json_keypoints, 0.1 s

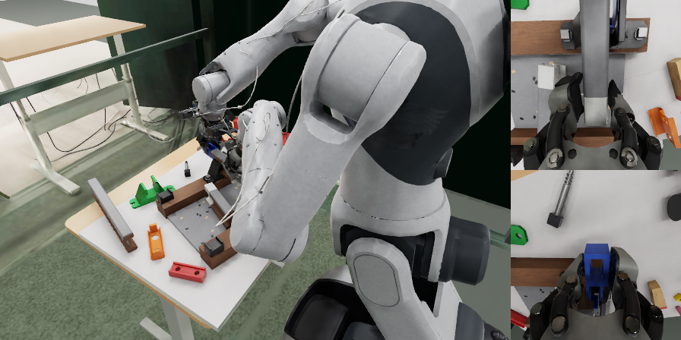R 525 -29 92, 21 -6 -98, -26 -97 0, 31. L 375 33 107, 47 -13 -87, -27 -96 0, 30. Camera -114 660 698, 44 -67 -60, -83 -55 0
{"right": {"points": [499.0, -22.0, 209.4, 531.1, -4.0, 92.4, 517.9, -53.4, 92.3]}, "left": {"points": [318.2, 48.9, 211.9, 368.2, 8.9, 107.4, 381.9, 57.3, 107.5]}}

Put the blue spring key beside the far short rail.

{"right": {"points": [500.7, -23.2, 210.7, 529.8, -20.3, 93.9, 524.6, -39.6, 93.8]}, "left": {"points": [318.1, 49.0, 211.9, 372.4, 23.5, 107.5, 377.8, 42.7, 107.6]}}
